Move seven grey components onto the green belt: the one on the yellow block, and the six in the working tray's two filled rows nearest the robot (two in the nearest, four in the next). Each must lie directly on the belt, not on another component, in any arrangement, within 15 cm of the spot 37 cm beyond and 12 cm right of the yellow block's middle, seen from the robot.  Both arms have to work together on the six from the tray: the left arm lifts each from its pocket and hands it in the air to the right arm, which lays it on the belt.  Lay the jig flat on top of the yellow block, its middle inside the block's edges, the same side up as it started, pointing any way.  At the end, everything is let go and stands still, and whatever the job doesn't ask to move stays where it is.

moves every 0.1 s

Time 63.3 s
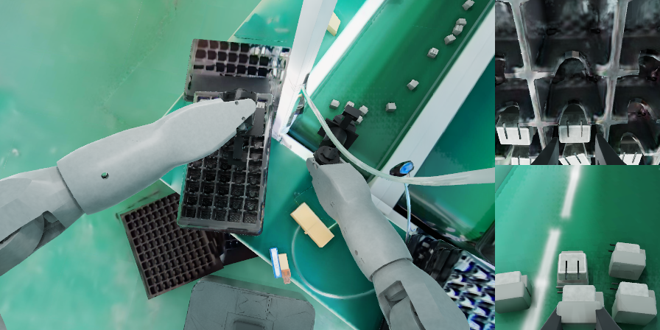C578 R573736336546545577586500449017e575660203 L495703315502598518401500511023e406622247

R497509500497500502500 L501512499
R498506500 L501507500e501509496
R499504500 L500503500500501499495e500507497
R499503500 L499504498500501500495
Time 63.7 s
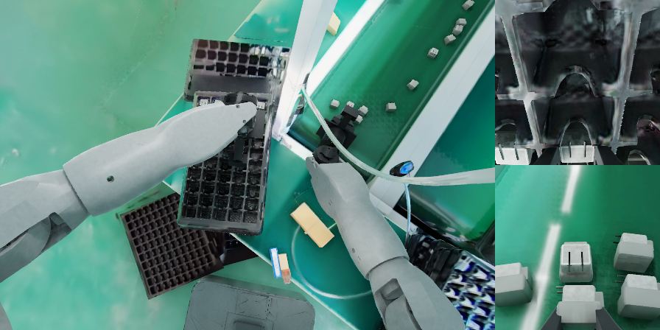C578 R573738337545546576586500449017e573660203 L495705316502598518401500512020e407625247

R499502500
R499502499
R499502499
R499502499
R500502499499500501514 L499501500500500500494
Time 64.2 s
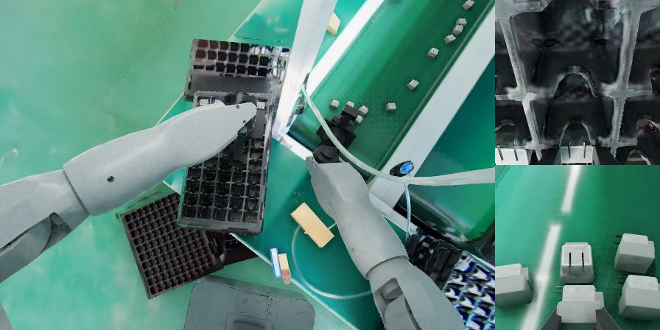C578 R573738337545546576586500449019e573660204 L495705316502598518401500512018e407625247

R500502499499500501514 L500500500500500500494
R499502499499500501510 L500500499500500500491
L500500500500500500494
L500500500500500500494
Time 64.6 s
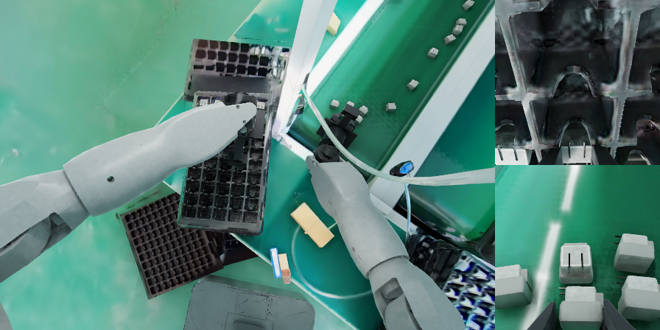C578 R573738337545547576586500449029e573660204 L495705316502598518401500512017e407625247

L500500500500500500504
hold
R500496498501500500500 L500497502
R501492496502500499500 L501494504
R500486494503500498500 L501490505
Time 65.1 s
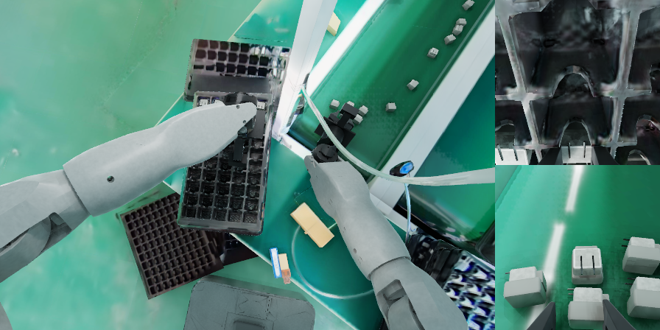C578 R571735337544546577586501450029e575660203 L495705315502598518401500512017e407625247

R504484492503500497500 L501487504
R502484492504500497500 L501483505
R500483493504500497500 L501481505
R482489493498498502500 L502479504
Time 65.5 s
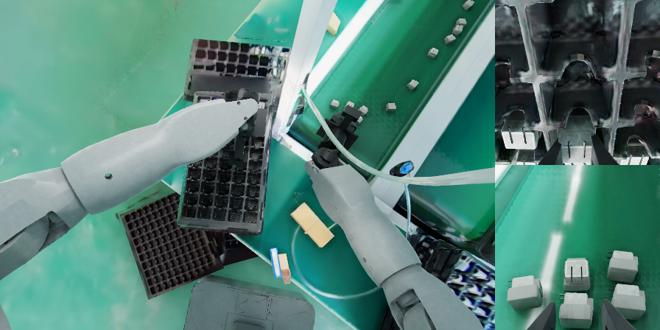C578 R570729334545543578586501450029e582660200 L496702315502599517401500513017e406623247

R465494493493495507500 L500477504
R457492483490493512500 L499472504
R453486474490492515500 L499468504
R459480465492491517500e529506472 L501467491495497498500
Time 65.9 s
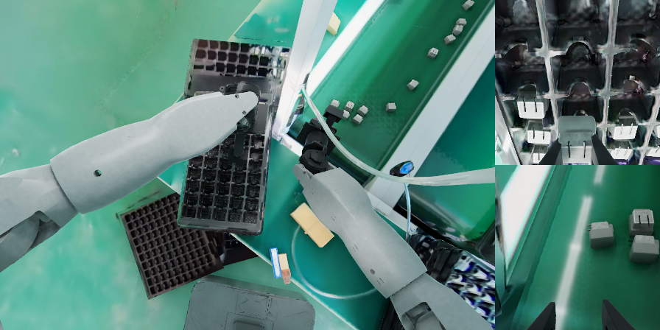C578 R549724327526560576591512460029e588660196 L496693314502599515401500512017e405620248

R470479460493492516500e531506469 L502467479489495496500
R476479455493492516500 L505475469484494494500
R474478454494491516500 L505482468482494493500
R474473455496490516515 L506488468481495492500
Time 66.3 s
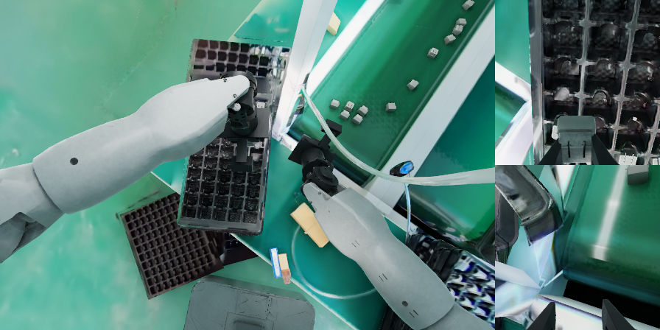C578 R537714310501571571590530469032e600661184 L498685301510599491401510503017e402618248

R477470456497490516515 L505490470482495492500
R480469455498490517508 L505492471481496492500
R483470454499490517500 L505494472480497492500
R486471452501489516500 L507494474481497491500
